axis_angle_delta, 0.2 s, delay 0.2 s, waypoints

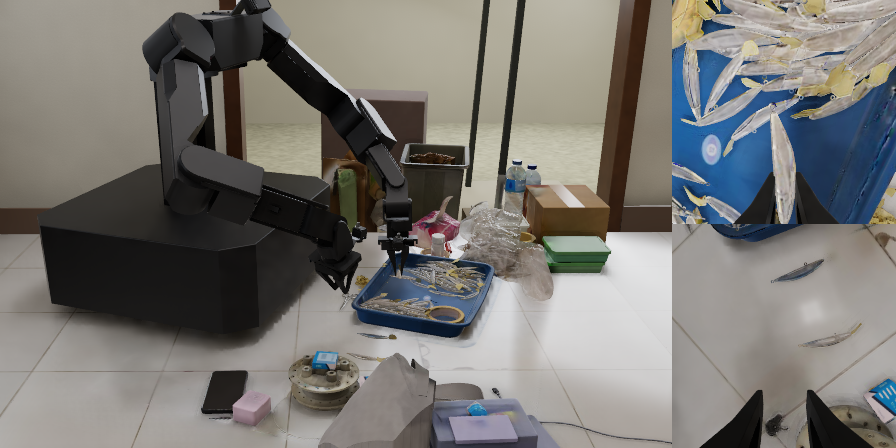R 388 -219 166, 5 31 -95, 94 -33 -5, 26. L 436 96 81, 10 -18 -98, -96 -28 -5, 11. Camera 904 -1666 876, -32 88 -34, 94 34 0

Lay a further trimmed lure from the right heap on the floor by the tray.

right position: 0.0 0.1 0.0; rotation: -0.28 -0.87 0.41 0.8; gripper: 2.6
left position: -3.8 -5.9 0.3; rotation: 0.40 0.05 -0.91 5.8; gripper: 0.0
